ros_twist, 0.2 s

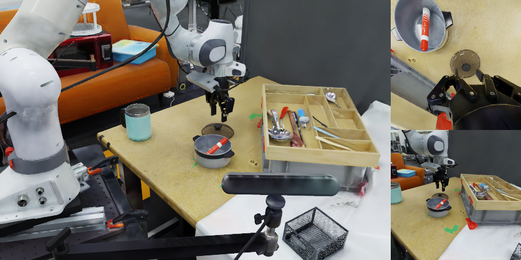R 608 183 74, 1 -1 -100, -15 99 -1, 58. Camera 10 -830 710, 38 77 -51, 90 -44 0

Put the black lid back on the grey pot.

twist: {linear: {x: 0.000, y: 0.001, z: -0.001}, angular: {x: 0.00, y: 0.00, z: 0.00}}
gripper: {position: 0.058}
